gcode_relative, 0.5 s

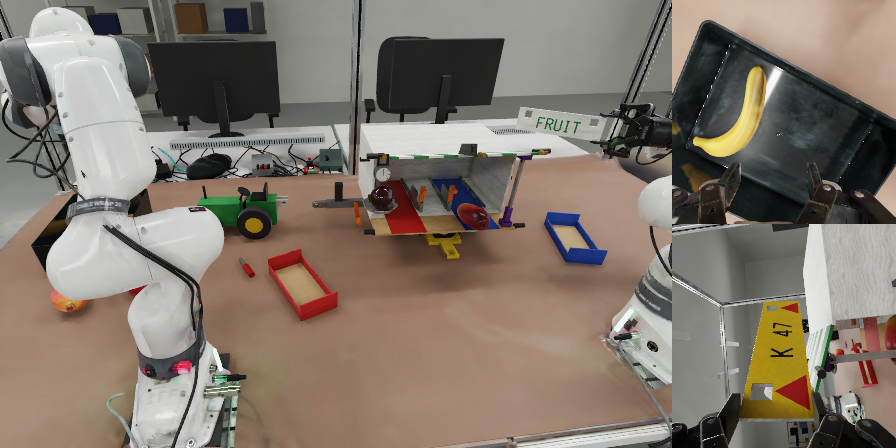R 350 -523 398, 18 98 4, -7 5 -100, 62. L 592 874 189, 1 1 -100, -86 -52 -1, 59. Camera -546 287 723, 84 -11 -53, -13 -99 1

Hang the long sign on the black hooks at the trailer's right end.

T1 G91 G1 X58.5 Y-6.6 Z-94.6 A-3.3 B-2.8 C-24.2 S21.8
T2 G91 G1 X0.0 Y0.0 Z0.0 A0.0 B0.0 C0.0 S59.6
